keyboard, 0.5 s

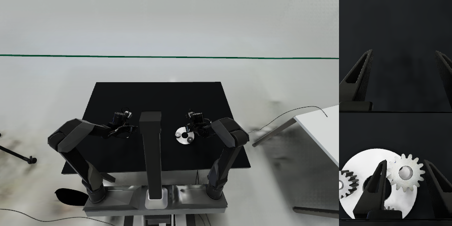R 162 865 485, -21 78 59, 95 0 33, 42. L -240 830 462, 25 76 60, 92 1 -39, 72. Camera 930, 2 82 56, 100 -2 0

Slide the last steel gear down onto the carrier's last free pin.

R> a6 f5 s6 q1 x13
